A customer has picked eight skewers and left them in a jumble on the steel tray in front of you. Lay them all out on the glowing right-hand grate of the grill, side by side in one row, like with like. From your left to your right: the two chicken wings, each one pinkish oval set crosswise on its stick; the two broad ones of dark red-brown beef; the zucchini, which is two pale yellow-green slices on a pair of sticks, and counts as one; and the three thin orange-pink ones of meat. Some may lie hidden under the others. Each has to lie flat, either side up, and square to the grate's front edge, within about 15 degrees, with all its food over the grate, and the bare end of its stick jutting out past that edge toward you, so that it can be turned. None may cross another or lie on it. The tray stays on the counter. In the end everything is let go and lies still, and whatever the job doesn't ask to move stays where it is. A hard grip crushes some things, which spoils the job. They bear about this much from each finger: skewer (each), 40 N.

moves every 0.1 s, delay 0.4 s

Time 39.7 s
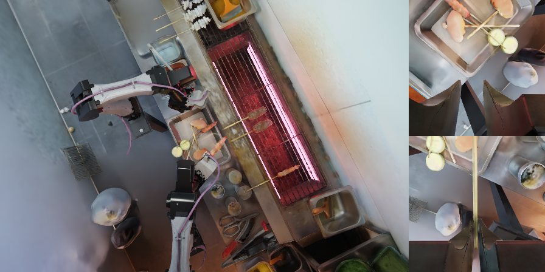C587 R494763226526593528572501431004 L478786292535583457458473413026

R573524499498510503497 L503562478514542492500
R571524499499510503497 L499567486511532494500
R557531501499507503497 L493558495508519498500
R543538503499504503497 L489547500506511501500
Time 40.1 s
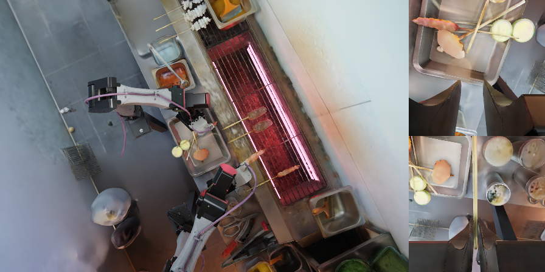C587 R520765224533592520554500416004 L484801280520587456418490444026

R524541504499501503497 L490527501504506501500
R512543502499499504497 L490515501504504501500
R501540497497498505497 L491508501503503500500
R496537494496498506497 L492507500503502500500
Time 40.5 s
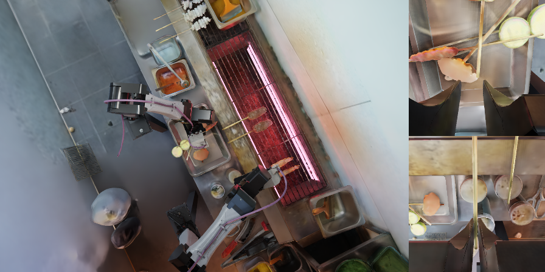C587 R540771224536592516543499410004 L486818276514589457407498465026

R496528494497499506497 L492507500503502501500
R496522495498499505497 L492506500503502501500
R497519496498499505497 L494505501
R496519495498499505497 L496503501
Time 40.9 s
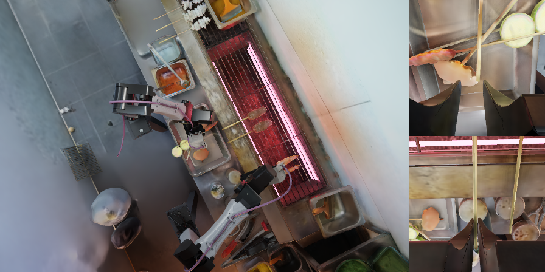C587 R546780226537591517542500409004 L485821276513589457406498467026

R496518495498499505497 L498502500
R496518495498499505497
R497515496498499504497
R498509498499499503497
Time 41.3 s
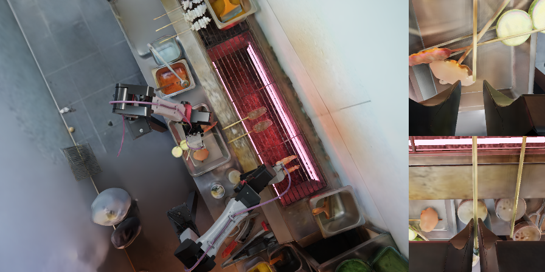C587 R546781226537591517542500409004 L484822276512590459405498469026

R499504500
R500501500
hold
hold
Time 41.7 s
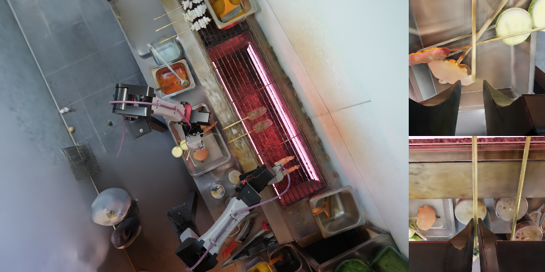C587 R545785225533593515542500409004 L483823276512591460405499469026

R500500500499500500514 L501510495499500500500
R500500500499500500509 L502519490498500500500
R500498500500500500521 L498528492
R500496500500500500513 L495531495498499503500
R500496500500500499509 L495527498498498503500
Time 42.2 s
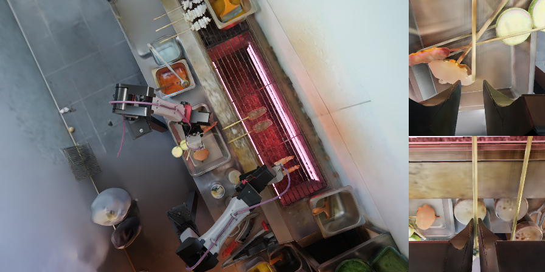C587 R545785225533593516543500410005 L484823276512591459405499469026

R500496500 L495522498498499503500
R500496500 L497511498
R500496501 L498504498
R500496500 L500500497
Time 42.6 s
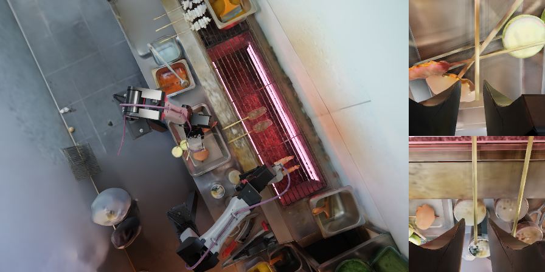C587 R545786225532593515543500410027 L485834274513590459404500471026

R500496500 L500499497
R500496501 L500499497
R500496501 L499499497
R501496501 L500499498
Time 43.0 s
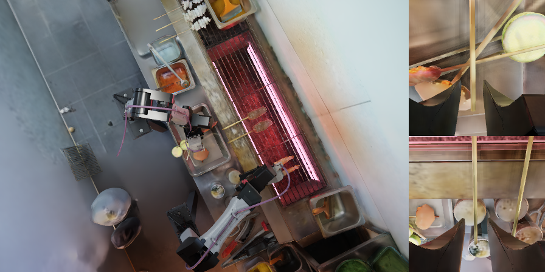C587 R545786225532593515543500410027 L484837275512591459404499471026

R502496501
R502496501
R502496501
R502496501
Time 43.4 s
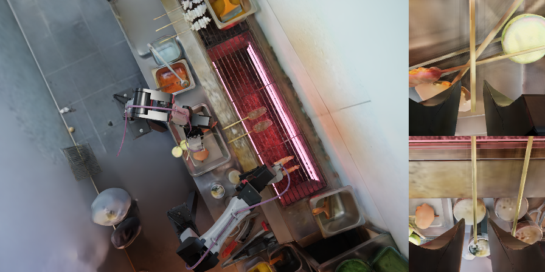C587 R544786224532594515543500410027 L484837274512590458404499471026

R502496501
R501497501
R501498501
R501498501
